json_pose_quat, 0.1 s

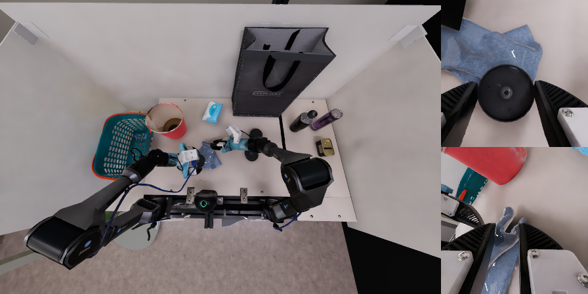R 315 13 53, 14 89 -43, 61 -42 -67, 29. L 222 94 44, 12 -53 -84, -98 -19 -1, 72. Camera 110 -25 690, 28 0 -96, 1 -100 0
{"right": {"position": [0.315, 0.013, 0.053], "rotation": [0.481, -0.810, -0.241, -0.231], "gripper": 0.029}, "left": {"position": [0.222, 0.094, 0.044], "rotation": [0.173, 0.740, -0.610, 0.222], "gripper": 0.072}}

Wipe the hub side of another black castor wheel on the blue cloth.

{"right": {"position": [0.307, 0.015, 0.047], "rotation": [0.478, -0.812, -0.252, -0.220], "gripper": 0.028}, "left": {"position": [0.213, 0.093, 0.046], "rotation": [0.183, 0.735, -0.617, 0.215], "gripper": 0.055}}
